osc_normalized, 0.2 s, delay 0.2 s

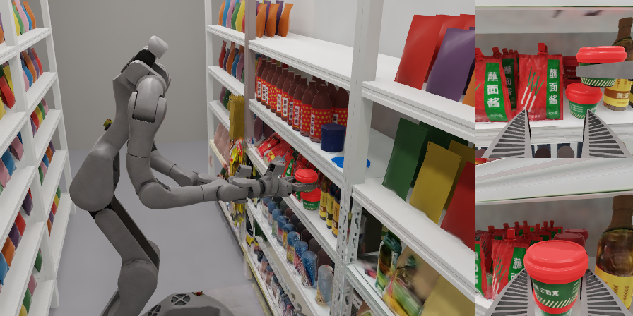R 601 36 127, 86 49 -16, 49 -87 -1, 83. L 517 121 63, 99 8 -15, 8 -100 -1, 93. Base. Camera 153 -1653 864, 9 93 -34, 100 -10 0

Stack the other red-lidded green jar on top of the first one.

[0.036, 0.023, 0.004, 0.004, 0.003, 0.001, 0.01, -0.003, 0.001, -0.010, -0.001, 0.005, 0.001, -0.56, 0.000, 0.000, 0.000]
